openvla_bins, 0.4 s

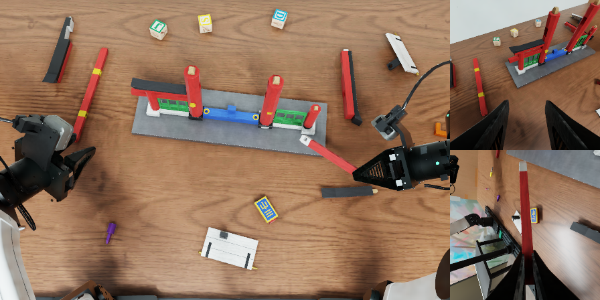R 237 43 734, -80 22 56, 56 -7 83, 10. L -249 -7 722, 49 -46 74, 82 54 -21, 44. Camera 885, 1 -33 -94

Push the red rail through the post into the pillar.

147 115 140 164 126 99 0 126 127 128 127 128 127 122
